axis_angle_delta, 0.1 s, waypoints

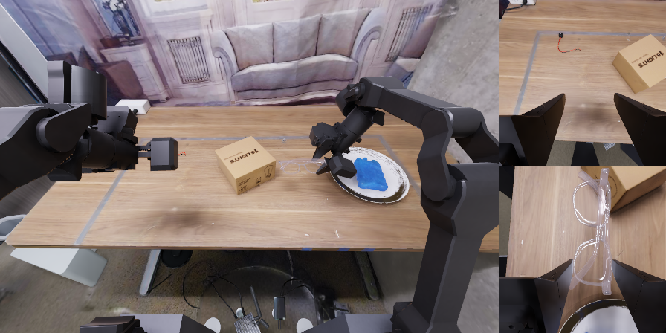R 413 -172 116, 0 39 -92, 100 3 1, 46. L 322 261 233, 64 2 -77, 3 -100 0, 61. Camera 8 23 542, 69 1 -73, 0 -100 -1

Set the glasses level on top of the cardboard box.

right position: -0.5 2.5 3.3; rotation: 0.22 0.04 -0.97 7.1; gripper: 4.3
left position: 0.0 0.0 0.0; rotation: -0.09 0.05 -1.00 0.6; gripper: 6.1
